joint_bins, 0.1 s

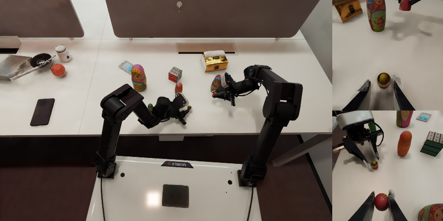R joints -3 116 85 -63 -59 -95, 376 -178 104, 0 85 -52, 100 -1 -1, 17. L joints -41 115 41 52 13 8, 334 -41 25, 51 -77 -38, -83 -56 1, 34. Camera -187 45 866, 51 2 -86, 6 -100 1

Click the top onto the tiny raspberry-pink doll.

141 120 113 157 131 155 10 130 115 118 125 130 129 103
